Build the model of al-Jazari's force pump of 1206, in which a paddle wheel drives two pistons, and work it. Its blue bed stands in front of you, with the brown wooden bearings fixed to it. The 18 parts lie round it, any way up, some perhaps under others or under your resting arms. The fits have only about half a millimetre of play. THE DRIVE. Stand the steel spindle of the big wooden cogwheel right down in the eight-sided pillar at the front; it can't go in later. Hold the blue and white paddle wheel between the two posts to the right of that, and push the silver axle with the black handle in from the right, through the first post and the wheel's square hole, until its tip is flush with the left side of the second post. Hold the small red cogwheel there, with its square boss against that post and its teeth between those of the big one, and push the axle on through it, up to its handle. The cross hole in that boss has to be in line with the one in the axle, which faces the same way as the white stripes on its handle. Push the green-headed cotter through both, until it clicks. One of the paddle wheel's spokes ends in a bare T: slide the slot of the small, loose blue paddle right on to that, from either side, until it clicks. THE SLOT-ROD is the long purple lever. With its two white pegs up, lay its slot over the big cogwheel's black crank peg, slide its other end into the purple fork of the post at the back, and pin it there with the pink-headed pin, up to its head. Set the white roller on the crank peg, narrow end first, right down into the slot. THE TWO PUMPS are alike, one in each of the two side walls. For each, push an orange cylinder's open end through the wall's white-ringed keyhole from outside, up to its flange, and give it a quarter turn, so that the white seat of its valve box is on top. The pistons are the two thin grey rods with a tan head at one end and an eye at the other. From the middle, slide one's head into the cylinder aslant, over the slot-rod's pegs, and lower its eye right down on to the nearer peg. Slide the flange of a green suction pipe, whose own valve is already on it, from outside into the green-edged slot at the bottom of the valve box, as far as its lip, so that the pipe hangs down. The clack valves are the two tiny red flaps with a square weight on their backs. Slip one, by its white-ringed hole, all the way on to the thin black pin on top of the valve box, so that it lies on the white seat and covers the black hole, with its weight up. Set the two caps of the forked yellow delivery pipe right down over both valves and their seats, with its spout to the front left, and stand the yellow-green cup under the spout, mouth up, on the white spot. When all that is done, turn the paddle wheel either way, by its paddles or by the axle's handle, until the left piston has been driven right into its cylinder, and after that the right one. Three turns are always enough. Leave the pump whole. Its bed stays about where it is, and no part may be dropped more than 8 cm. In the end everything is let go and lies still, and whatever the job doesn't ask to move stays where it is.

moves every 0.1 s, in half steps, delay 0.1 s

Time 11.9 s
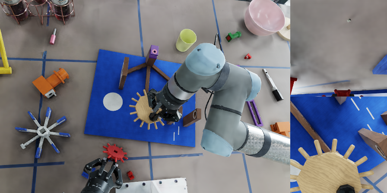C567 R544674300483597481574499433010 L513701268536558573410500544022

hold
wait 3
R500508500
R500516500
R500528500
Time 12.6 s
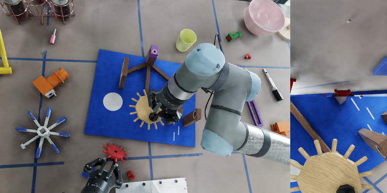C567 R544674300483597481574500433010 L513701269536557573410500544022

R500536500
R502540500
R502542500
R502536500
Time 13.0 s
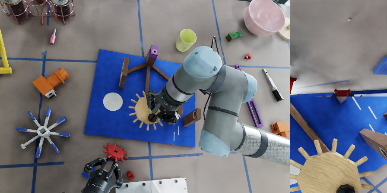C567 R544678300483597481574500433010 L513701269536557573410500544022

R502530500
R502520500
R500512500
R500506500
